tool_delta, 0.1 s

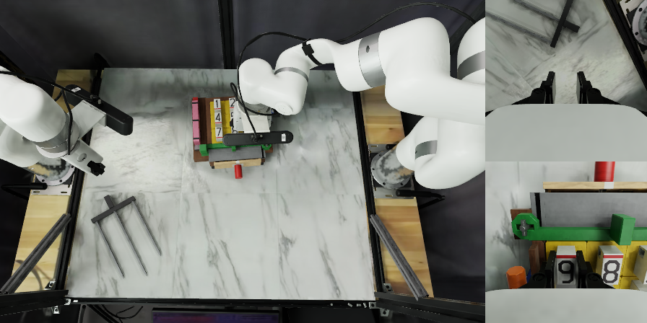R 23 875 405, -1 100 0, -100 -1 -8, 20. L -367 747 253, 0 100 0, -82 0 57, 26. Camera 991, 0 94 33, 100 0 0

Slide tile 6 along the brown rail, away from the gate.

R490499500500500500497 L500500500500500500501
